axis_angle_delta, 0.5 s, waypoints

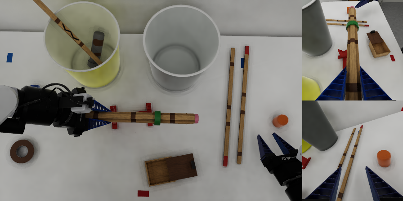R 314 -360 81, 87 31 -38, 16 -91 -38, 57. L 349 102 172, -1 -82 -57, -100 1 0, 28. Camera 183 -17 1034, 24 0 -97, 1 -100 0

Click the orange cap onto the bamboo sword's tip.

right position: 0.8 -8.0 -2.4; rotation: -0.97 0.03 0.23 23.4
left position: 0.0 0.0 0.0; gripper: 1.2
